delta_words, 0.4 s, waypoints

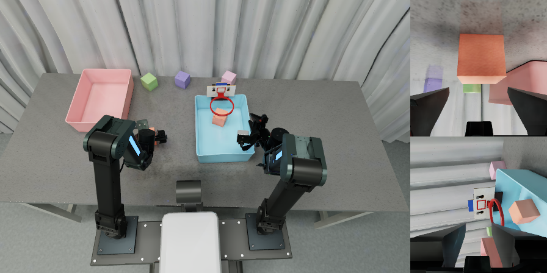R 199 781 520, -33 21 92, 0 97 -22, 38. L -246 914 524, -17 56 81, -98 0 -21, 85. Camera 993, 1 87 49, 100 -1 0

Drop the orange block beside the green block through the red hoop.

R right 0 tipaway 0 open 1 L left 2 down 42 away 12 cw 1 open 1
